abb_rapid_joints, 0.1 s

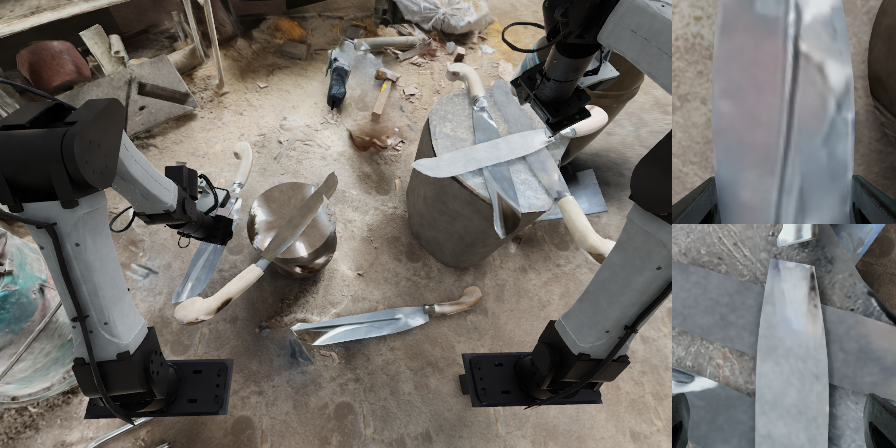R joints -3 117 108 -65 20 64, 454 -382 402, 25 -35 -90, -93 -36 -11, 85. L joints 5 131 49 10 6 18, 358 315 101, 30 -8 -95, -24 -97 0, 66. Camera -23 45 820, 49 -4 -87, -3 -100 3
T_ROB_R: MoveAbsJ [-3.2,117.0,108.3,-64.7,19.6,64.0], vmax, fine, tool0;
T_ROB_R: g_MoveTo 85.0;
T_ROB_L: MoveAbsJ [5.3,131.4,49.1,9.5,5.8,18.3], vmax, fine, tool0;
T_ROB_L: g_MoveTo 65.5;

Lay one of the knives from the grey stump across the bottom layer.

T_ROB_R: g_MoveTo 96.0;
T_ROB_L: MoveAbsJ [6.2,128.9,49.3,7.3,6.8,20.3], vmax, fine, tool0;
T_ROB_L: g_MoveTo 24.9;
